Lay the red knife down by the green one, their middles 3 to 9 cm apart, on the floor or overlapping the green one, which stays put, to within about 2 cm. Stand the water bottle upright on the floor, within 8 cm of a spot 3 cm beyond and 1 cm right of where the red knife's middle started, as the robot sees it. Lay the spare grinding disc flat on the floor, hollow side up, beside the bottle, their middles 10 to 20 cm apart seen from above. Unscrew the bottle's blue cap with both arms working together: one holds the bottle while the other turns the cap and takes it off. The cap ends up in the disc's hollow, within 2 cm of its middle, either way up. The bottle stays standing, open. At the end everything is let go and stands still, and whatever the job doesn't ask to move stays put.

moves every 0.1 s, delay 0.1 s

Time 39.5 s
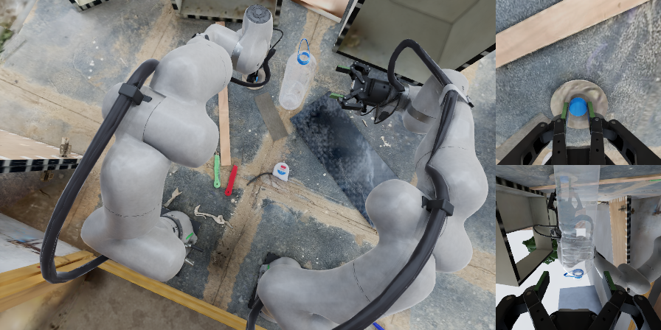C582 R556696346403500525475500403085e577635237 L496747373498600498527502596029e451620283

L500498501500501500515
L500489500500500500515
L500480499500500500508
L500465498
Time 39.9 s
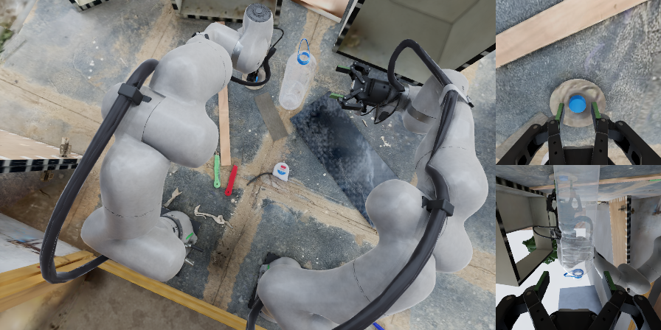C582 R556696346403500525475500403085e577635237 L496745374498600499527502596044e451618282

L499459497
L499458497
L500459498
L500477498
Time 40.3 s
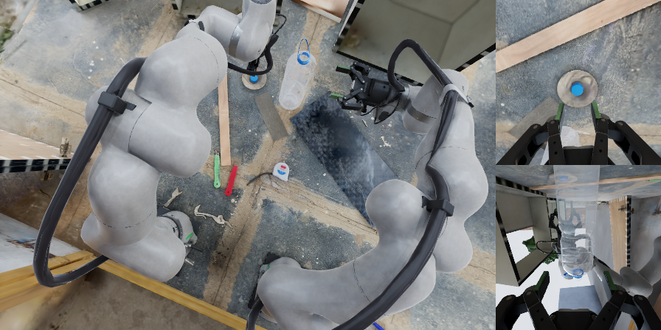C582 R556696346403500525475500403085e577635237 L496728374498600499527501596044e449612278

L500494498
L500505498
L501502500
L500498499
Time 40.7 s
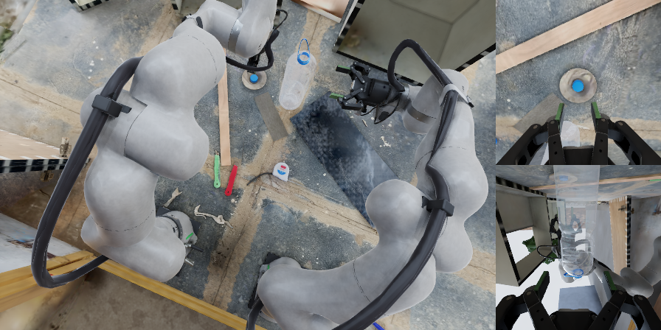C582 R556696346403500525475500403085e577635237 L496724374498600499527502596044e448610276

hold
hold
hold
hold
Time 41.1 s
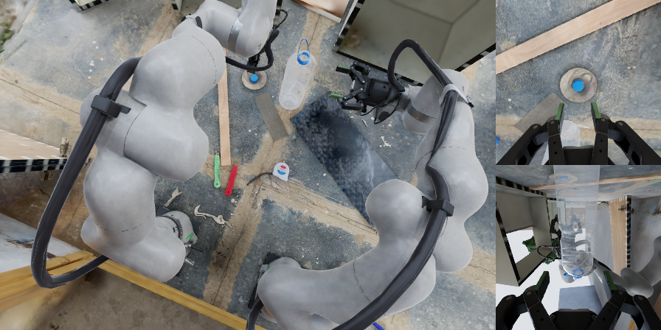C582 R556696346403500525475500403085e577635237 L496724374498600499527502596044e448610276

hold
hold
hold
hold
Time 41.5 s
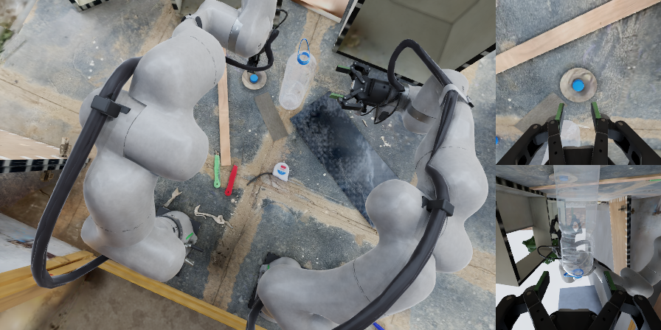C582 R556696346403500525475500403085e577635237 L496724374498600499527502596044e448610276

hold
hold
hold
hold
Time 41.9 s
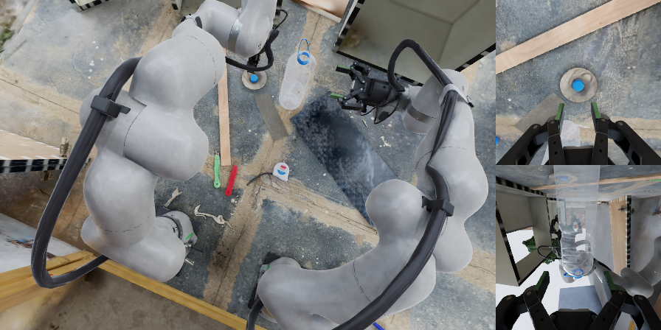C582 R556696346403500525475500403085e577635237 L496724374498600499527502596044e448610276

hold
hold
hold
hold
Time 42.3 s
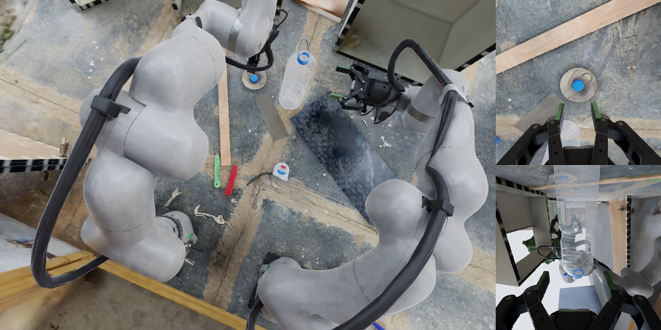C582 R556696346403500525475500403085e577635237 L496724374498600499527502596044e448610276

done
